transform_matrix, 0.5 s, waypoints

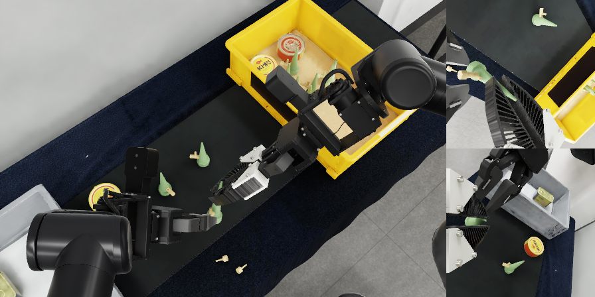R 456 11 210, 28 68 -67, 53 -70 -48, 13. L 440 60 199, -9 -63 -77, -74 -47 47, 27. Camera 172 233 1117, 35 -29 -89, -64 -77 0
right matrix: 0.800 0.528 0.285 0.456 0.219 -0.699 0.681 0.011 0.559 -0.482 -0.675 0.210; gripper: 0.013
left matrix: 0.663 -0.744 -0.086 0.440 -0.613 -0.474 -0.632 0.060 0.430 0.471 -0.770 0.199; gripper: 0.027

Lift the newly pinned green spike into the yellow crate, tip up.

right matrix: 0.800 0.528 0.286 0.456 0.219 -0.699 0.681 0.011 0.559 -0.482 -0.674 0.210; gripper: 0.000
left matrix: 0.620 -0.742 0.254 0.433 -0.210 -0.469 -0.858 0.065 0.756 0.478 -0.447 0.197
